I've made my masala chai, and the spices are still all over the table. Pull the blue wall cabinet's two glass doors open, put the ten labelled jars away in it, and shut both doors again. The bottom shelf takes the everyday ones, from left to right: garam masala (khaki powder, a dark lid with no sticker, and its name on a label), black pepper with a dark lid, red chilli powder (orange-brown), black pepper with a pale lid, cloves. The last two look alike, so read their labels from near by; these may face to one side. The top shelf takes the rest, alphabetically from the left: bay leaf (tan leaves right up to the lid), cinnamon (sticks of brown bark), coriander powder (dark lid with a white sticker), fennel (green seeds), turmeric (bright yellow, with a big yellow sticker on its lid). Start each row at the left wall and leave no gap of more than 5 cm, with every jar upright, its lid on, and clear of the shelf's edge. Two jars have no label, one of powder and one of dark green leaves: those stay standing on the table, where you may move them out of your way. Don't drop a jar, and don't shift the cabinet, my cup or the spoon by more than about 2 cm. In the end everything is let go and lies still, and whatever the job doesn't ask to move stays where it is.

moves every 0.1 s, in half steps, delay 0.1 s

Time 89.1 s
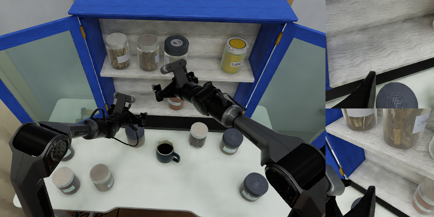C551 R506641386454549574585501552099 L473684389530559575594497465099

R435560471498484498500 L420494468488486503500
R436560467498484498500 L420496464488484503500
R438560467496484496500 L422498462488484503500
R440560465498484496500 L424500460488484503500
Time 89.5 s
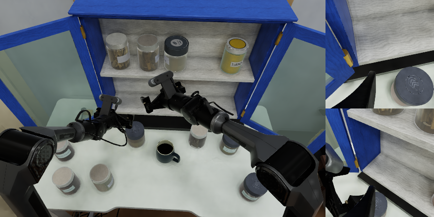C551 R496650380448550569580501559099 L460683384522563574596497474099

R440560463498484496500 L424500458490484502500
R442560459498484498500 L426502454490484502500
R444560457498484498500 L427502449488484501500
R446560455498484498500 L431502445488484501500
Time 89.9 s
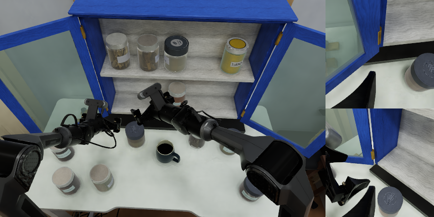C551 R486658374442551564575502566099 L448683377515567573599497483099

R446560455498484496500 L433504443488484501500
R450560452498484496500 L437508439488484503500
R451560448498484496500 L439510437486484501500
R453560446498486498500 L441510433486484501500
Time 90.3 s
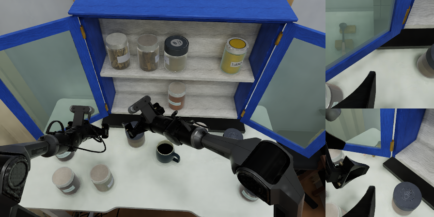C551 R478666366437552558568501573099 L437684368507571570600497493099

R455560444498486498500 L443510431486482501500
R457560444498486498500 L446512429486482501500
R459560442498486496500 L448514428486482501500
R463560442498484496500 L452516424486482501500
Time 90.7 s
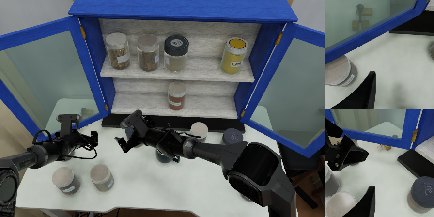C551 R471675357433553552562502578099 L428685357500575566600497503099

R465560440498484496500 L456518422486482501500
R467560438498486498500 L460520420486482499500
R467562436498486496500 L462520420486482499500
R469562433500484496500 L466522420486480499500
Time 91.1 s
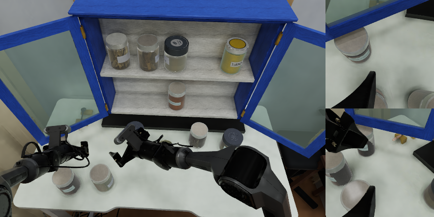C551 R466682348430554547556502583099 L421687347494578562599497512099

R473560433498484496500 L468522417486480499500
R484542455500490498500 L481516443490486498500
R486540459500492498500 L485516447492488498500
R486538461500492498500 L485514449492488500500
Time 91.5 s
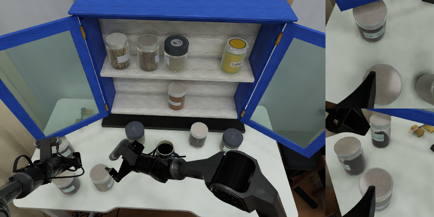C551 R462690338427555541550501587099 L416690335489582557597497523099

R486540461498492496500 L485516447490488500500
R491532470498494496500 L490512460492490500500
R493528474498494498500 L492510466494492500500
R495526478 L492510468494492500500
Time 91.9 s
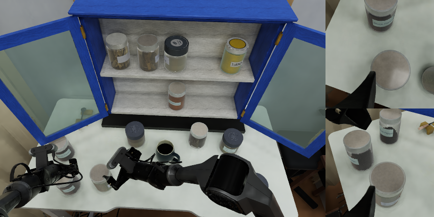C551 R460693333426555538547501588099 L414692329486583554596498528099

R495526476500494498500 L492510468494492498500
R495526478500494496500 L495510470494492498500
R495524480 L495508474494492498500
R497524480 L495508474494494498500
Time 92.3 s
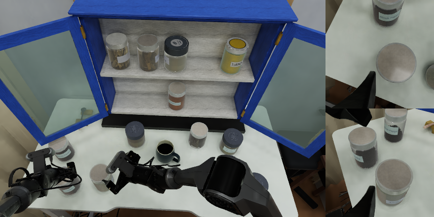C551 R459696330425555537545501590099 L412693326484584552595498532099

R497522480500496498500 L497508474494494500500
R497522482 L497508476494494500500
R497518488 L499508480496496500500
R500516492 L499506486
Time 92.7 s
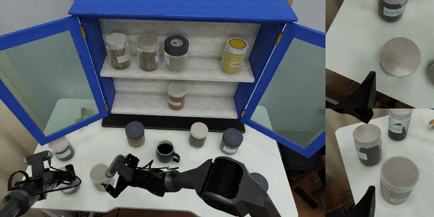C551 R458697328425555536543500590099 L412693323482584551594499535099

R502514496 L500504490
R502514496 L500502494
R502514496 L500502494
R502514496 L502502494
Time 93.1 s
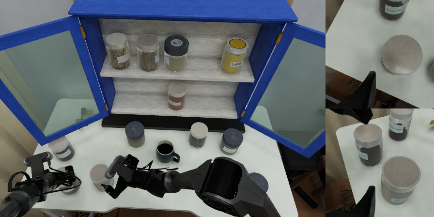C551 R458698328425555536543500590099 L412694323482584550594499535099

R502510496 L502502494
R502506498 L502502494
L500502496
hold
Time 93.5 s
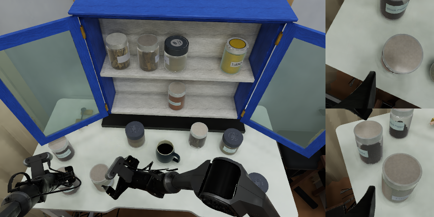C551 R459699327425556535543500590099 L412694322482585550593499536099

hold
hold
R488516505
R476532509
R463544516
